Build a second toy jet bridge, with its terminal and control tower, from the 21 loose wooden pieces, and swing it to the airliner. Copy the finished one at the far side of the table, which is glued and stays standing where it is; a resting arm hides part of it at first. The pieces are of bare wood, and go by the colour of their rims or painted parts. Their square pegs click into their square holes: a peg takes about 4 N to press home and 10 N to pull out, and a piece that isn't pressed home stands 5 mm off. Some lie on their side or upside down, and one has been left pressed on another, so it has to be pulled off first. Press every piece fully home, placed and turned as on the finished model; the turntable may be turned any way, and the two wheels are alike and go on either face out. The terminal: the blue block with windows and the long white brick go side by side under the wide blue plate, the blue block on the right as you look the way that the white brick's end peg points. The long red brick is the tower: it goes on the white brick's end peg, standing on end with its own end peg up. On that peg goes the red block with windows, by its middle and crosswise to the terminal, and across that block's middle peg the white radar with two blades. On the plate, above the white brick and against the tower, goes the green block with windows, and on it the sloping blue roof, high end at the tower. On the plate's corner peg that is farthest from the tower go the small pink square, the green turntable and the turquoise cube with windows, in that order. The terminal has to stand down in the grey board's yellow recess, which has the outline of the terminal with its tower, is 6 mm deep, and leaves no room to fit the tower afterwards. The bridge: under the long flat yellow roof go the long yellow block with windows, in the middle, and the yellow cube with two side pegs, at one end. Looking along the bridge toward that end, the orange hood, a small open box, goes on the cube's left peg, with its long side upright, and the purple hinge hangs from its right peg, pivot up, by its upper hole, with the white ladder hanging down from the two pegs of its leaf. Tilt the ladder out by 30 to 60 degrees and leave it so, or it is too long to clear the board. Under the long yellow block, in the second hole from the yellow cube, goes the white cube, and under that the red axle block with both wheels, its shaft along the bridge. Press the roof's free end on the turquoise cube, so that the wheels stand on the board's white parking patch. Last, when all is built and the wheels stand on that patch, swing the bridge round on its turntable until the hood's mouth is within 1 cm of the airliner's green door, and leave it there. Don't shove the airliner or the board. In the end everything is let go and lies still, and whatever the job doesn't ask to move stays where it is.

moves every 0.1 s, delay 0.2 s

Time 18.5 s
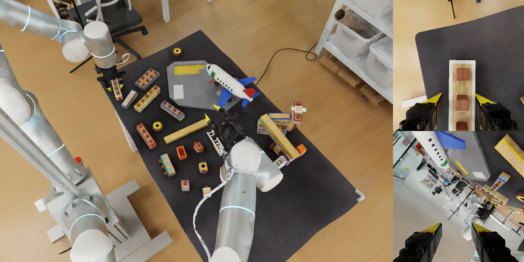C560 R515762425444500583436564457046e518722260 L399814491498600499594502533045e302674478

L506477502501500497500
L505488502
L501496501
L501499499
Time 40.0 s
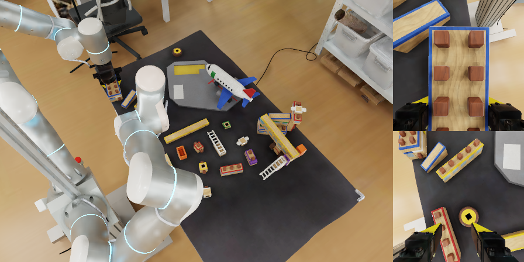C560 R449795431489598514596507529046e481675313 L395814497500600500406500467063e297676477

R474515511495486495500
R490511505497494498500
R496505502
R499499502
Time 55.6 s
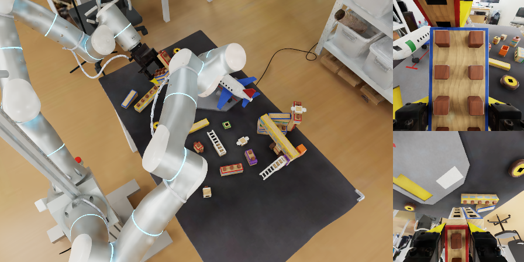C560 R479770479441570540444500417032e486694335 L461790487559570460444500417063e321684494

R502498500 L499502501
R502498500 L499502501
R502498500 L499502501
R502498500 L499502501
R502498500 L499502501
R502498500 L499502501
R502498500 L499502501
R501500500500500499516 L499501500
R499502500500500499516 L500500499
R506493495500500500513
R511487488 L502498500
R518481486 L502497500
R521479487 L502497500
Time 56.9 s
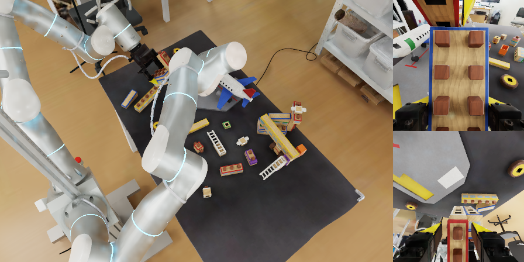C560 R481766477441571540444500417045e487693333 L460791487559571460445499417063e321684494

R512489492 L502497500
R503499496 L502498500
R496506498 L502498500
R495507498
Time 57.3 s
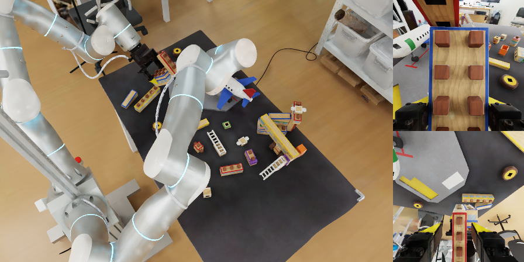C560 R488759474442570541443501418045e488691329 L460791487559571460445499417063e321684494

R496506498
R496506498
R497506498
R497504499
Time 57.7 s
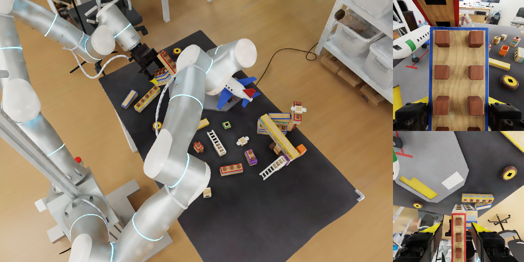C560 R487760474442571540444501417045e488691329 L461790487559571460444499417063e321684494

R498502500
hold
hold
hold
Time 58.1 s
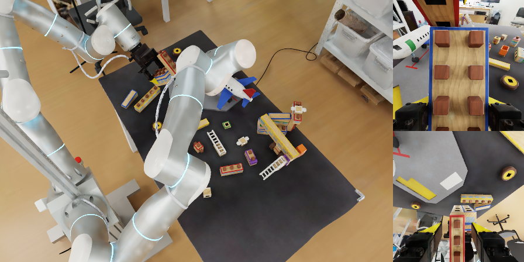C560 R486761474441571540444500417045e488691330 L461790487559571460444499417063e320684494

hold
L485500510
L470500520
L480507533501492511490
L496514539503485522490
L518514540507485525490
L529513539508483526490
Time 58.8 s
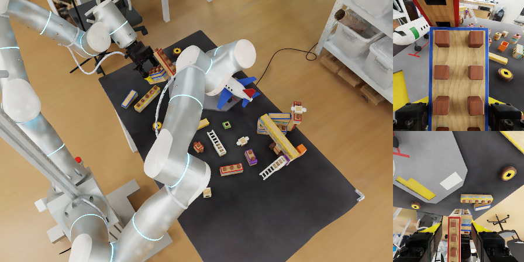C560 R486761474441571540444500417045e488691330 L453794494550579465454490412063e321682492

L535512537510483526490
L537512535512483525490
L539512534514482524490
L539513532515481523490
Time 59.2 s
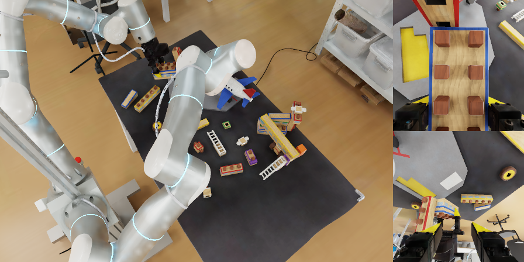C560 R487761474441571540444500417045e488691330 L461801508521596483487486402063e341682491

L530518521512489514490
L521523510507498506490
L504520503502500503490
L498511503
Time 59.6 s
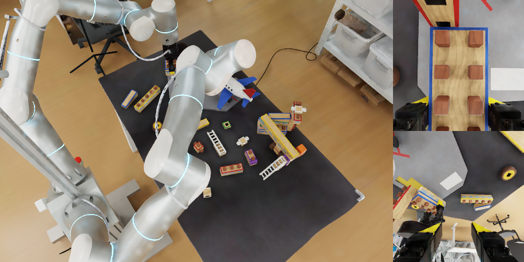C560 R486761474441571540444500417045e488691330 L472807516502600499506499400063e363683486

L498503504
L499501503
L499501503
L499501502
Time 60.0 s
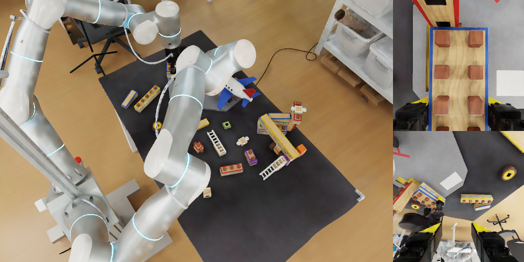C560 R486761474441571540444500417045e488691330 L471809516500600500506500400063e366685486

hold
hold
hold
hold
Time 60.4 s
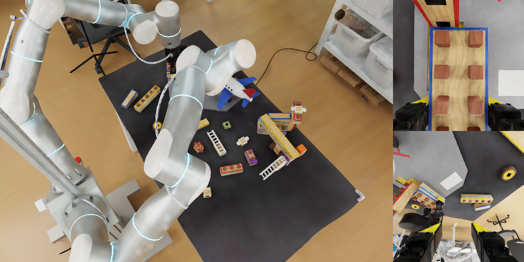C560 R486761474441571540444500417045e488691330 L471810517500600500506500400063e367685486

L509501507
L519502513
L525503517
L527503517
L517504510
L508505504
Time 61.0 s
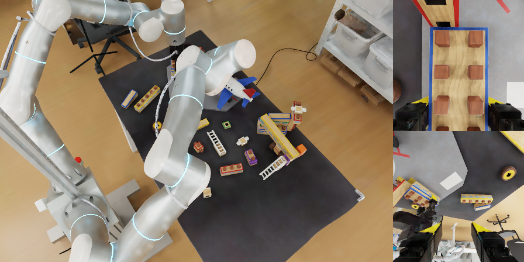C560 R486761474441571540444500417045e488691330 L477810522500600499506499400063e371688486

L501504499
L500503499
hold
hold
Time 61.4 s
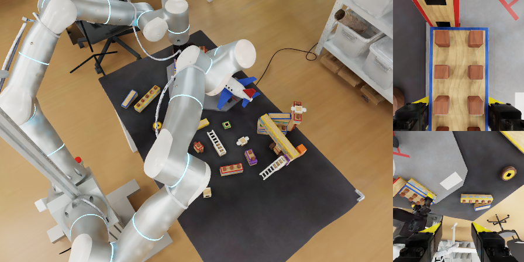C560 R486761474441571540444500417045e488691330 L480811524500600500507500400063e374691487

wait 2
L499501498
L499501499
L499501499
L500501500
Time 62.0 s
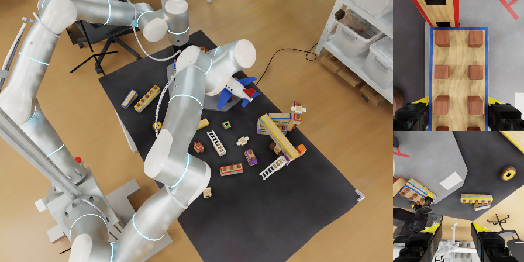C560 R486761474441571540444500417045e488691330 L480812523500600500506500400063e374691487

hold
hold
L500501501
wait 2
L499500501
hold
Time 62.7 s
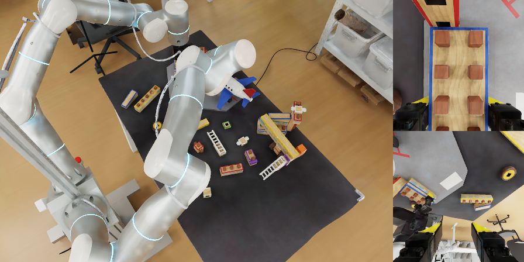C560 R486761474441571540444500417045e488691330 L480812523500600500506500400063e374691487

L499500500
L500501500
L500503500
L500503500
L500502499
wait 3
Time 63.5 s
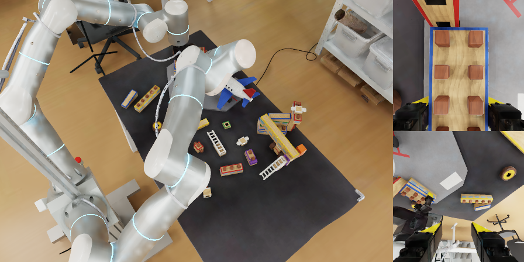C560 R486761474441571540444500417045e488691330 L480813524500600500506500400063e374692487

L500501500
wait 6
L500501500500501500516
L500501500500501500516
L500500500500500500513
hold
hold
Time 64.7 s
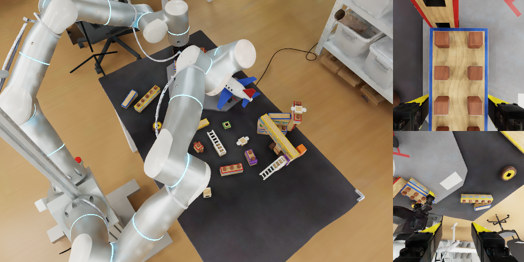C560 R486761474441571540444500417046e488691330 L480813523500600500506500400077e374692487

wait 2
L499488500
L499475500
L502465501
L503462502
L503475501
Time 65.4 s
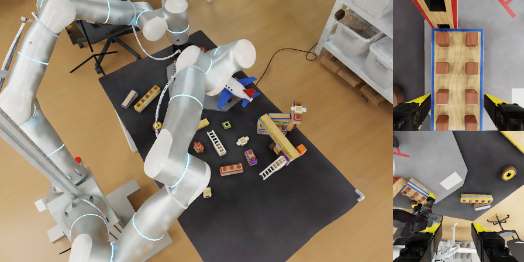C560 R486761474441571540444500417046e488691330 L479809523499600499506499400077e373690487

L503487501
L500497500
hold
hold
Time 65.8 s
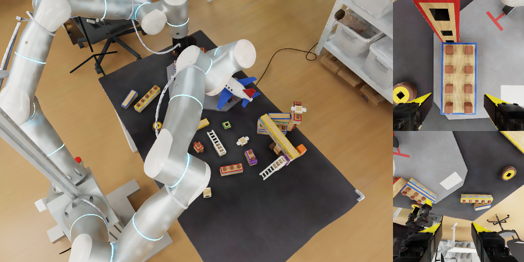C560 R486761474441571540444500417046e488690328 L480801524500600500506500400077e371687485

R501505481500498496500
R502511463499496491500
R502515442498493487500
R501518430498491485500
R500521423497491485500
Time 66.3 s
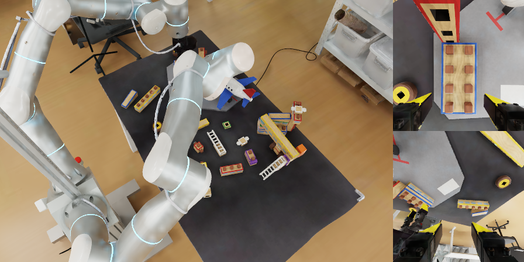C560 R487764463447577537449506414046e488685320 L480801524500600500506500400077e371687485

R499522421496491485500
R499522421495490486500
R499522422495490486500
R500522423495490486500
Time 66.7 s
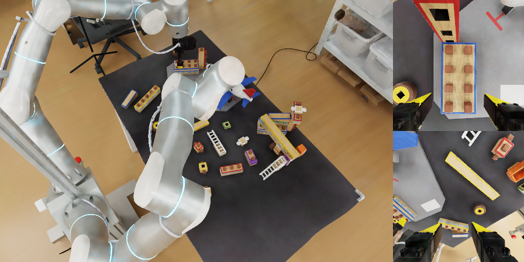C560 R488771438459587529461512409046e486675304 L480801524500600500506500400077e371687485

R499522422495489487500
R499521423495489487500
R499521423494489487500
R498522423494489488500
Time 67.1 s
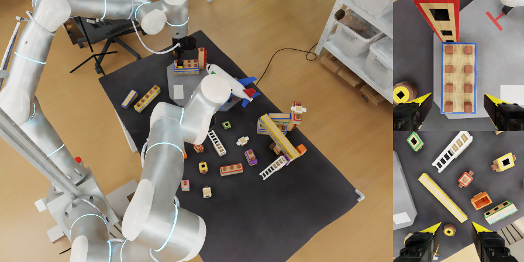C560 R490780407476596517480513403046e483669282 L480801524500600500506500400077e371687485

R498522423494489489500
R499522423493489489500
R498522423492489489500
R497523444495493493500
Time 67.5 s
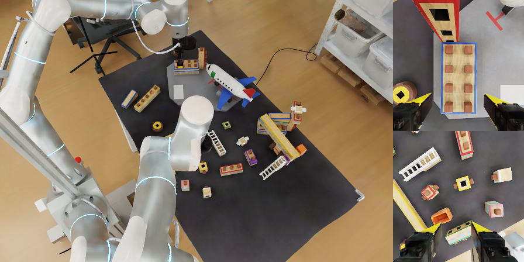C560 R490787378493600506498506400046e480669263 L480801524500600500506500400077e371687485

R496523464497496497500
R498516481
R499507492
hold
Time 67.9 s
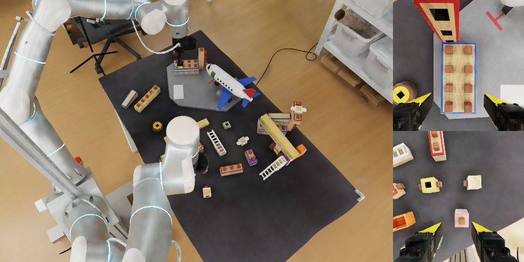C560 R490794363500600500506500400046e480671251 L480801524500600500506500400077e371687485

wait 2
R502514499
R502528498500501499500
R499535493
R497534492
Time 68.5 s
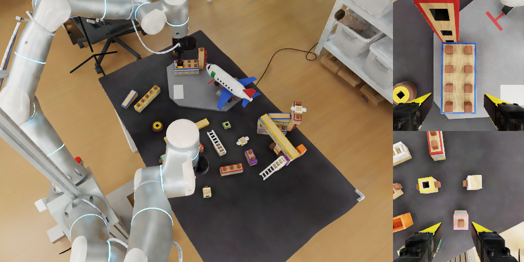C560 R491798364501600502505502400046e481672252 L480801524500600500506500400077e371687485

R498522495
R498513494e508506502
R499505498500500501460e506506497
R499501500500500501460
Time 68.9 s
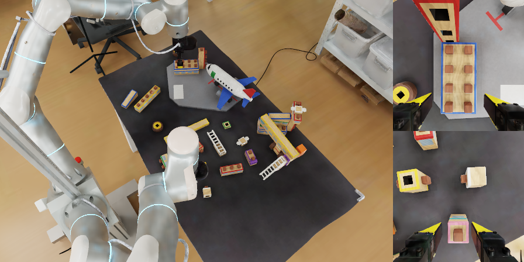C560 R490807362500600500505500400046e484672257 L480801524500600500506500400077e371687485

R500499501500500500468
R500500500500500500470
R500500500500500500470
R500500500500500500470
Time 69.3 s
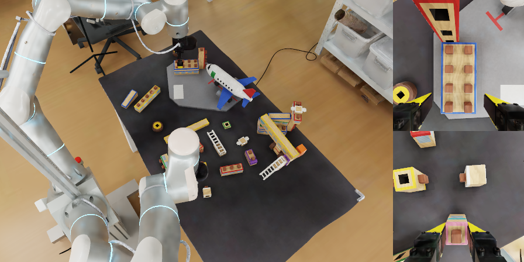C560 R490808362500600500505500400031e485673256 L480801524500600500506500400077e370687485

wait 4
R500482500 L503495487496490498466
R500464500 L505490474492479496466
R506455528509508503490 L507484461488472495478
R510458550515517507490 L507480453485467494500
R516469561516523513490 L507479449483465496500
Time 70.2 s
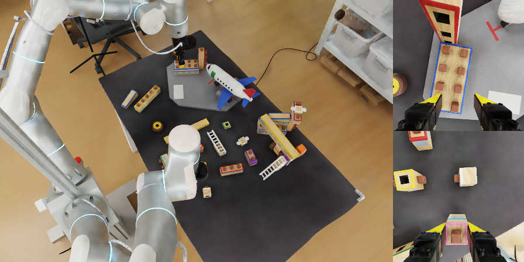C560 R490799364497600502500502400031e483673254 L482798515506599490534489407044e368685485

R517477567517525516490 L505480448481466498500
R519482568515526519490e518505534 L506481448480467500500
R518484566513524521490e521509536 L505481447479468502500
R519483569513523522490 L506481447478469504500
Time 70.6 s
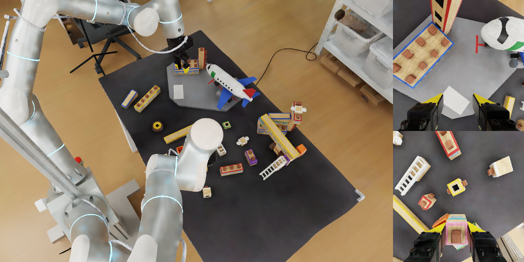C560 R495788388480594529463520409031e486673261 L486790495521594471575466444044e361681484

R519482571513523524490 L506481446477470505500
R518482571511522526490 L506481446476471506500
R518481571510521527490 L505482445475472508500
R516483559508515522490 L504482444474473510500
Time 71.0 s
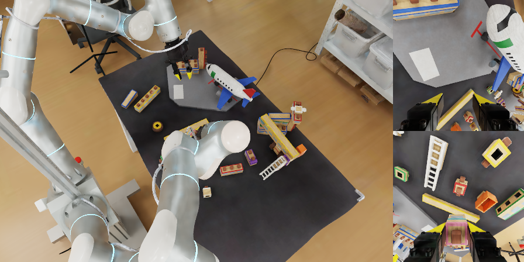C560 R500782411465579550433516428031e493678272 L489782478531584456592462492044e357679484

R513487546506511517490 L504481443473475511500
R508493525504506510490 L505482443472477512500
R504498510502502503490 L506484443472479512500
R502499502 L508500453484490507500
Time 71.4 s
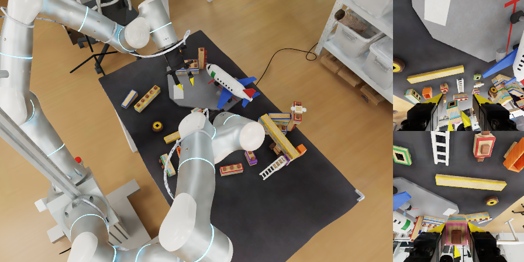C560 R505777431456562565417501444031e501685283 L492774459542569441589483543044e354677483

L510515462496499502500
L508514479
L502508488
L501503498
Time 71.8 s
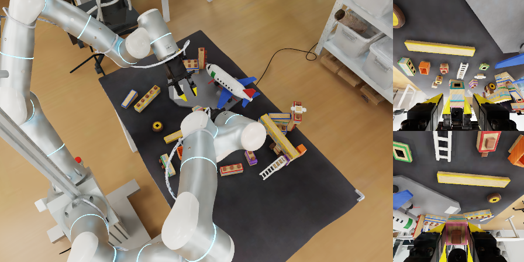C560 R505777432456561566417500444031e502687284 L497775443545561435582500557044e357678483

L501502501
hold
hold
hold
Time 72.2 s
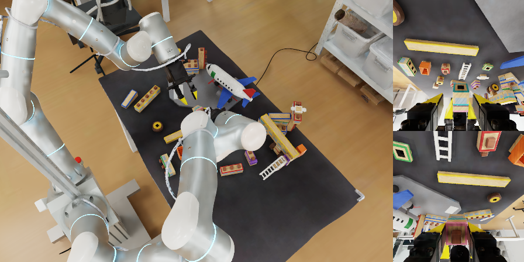C560 R505777432456561566417500444031e502687284 L497775443545561435582500557044e359679483

hold
L509508492
L517516483500501500500
L516520476
L512520477
L507513485
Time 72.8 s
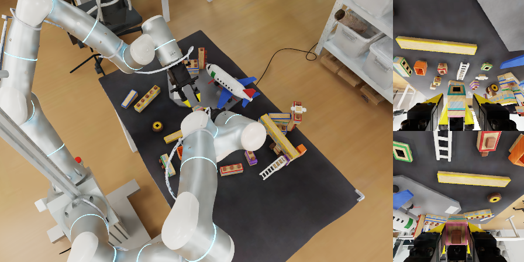C560 R505777432456561566417500445031e502687284 L502779439545561435582499557044e364681483

L503507491
L501502497500500500460
L501501500500500500460
L500501499500500500469
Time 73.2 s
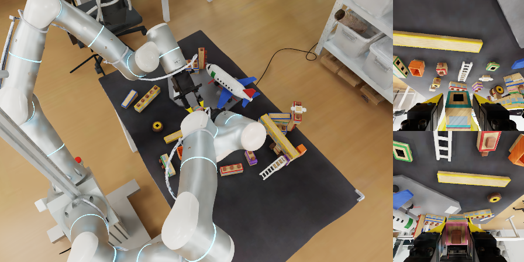C560 R506776432456561566417500445031e502687284 L504783435545561435583500556031e368683482

L500501499500500500469
L499500499500500500469
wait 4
R501499499 L499501500
R502497498 L499502501
R504495497 L500502502
R507494497 L500503504
R508493496 L500502504
